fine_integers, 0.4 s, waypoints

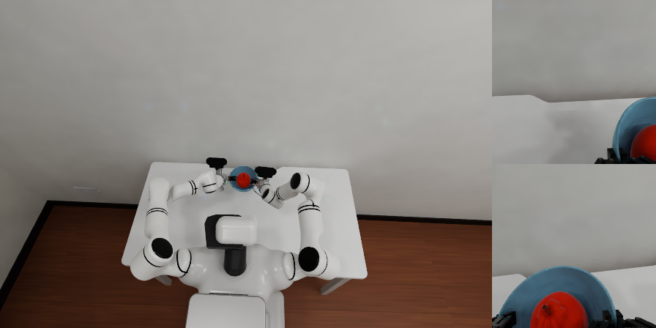R 514 -64 149, 68 20 -71, 5 -97 -23, 7. L 527 75 147, 57 -18 -80, -11 -98 14, 6. Camera -197 -49 1344, 56 3 -83, 3 -100 -2
51412,-6432,14866,-27039,634,-10613,749,52683,7464,14701,28310,-978,9003,626

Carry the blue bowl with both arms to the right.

49572,-13942,13873,-27112,1150,-10628,0,51391,-428,13662,28112,-1596,8897,0
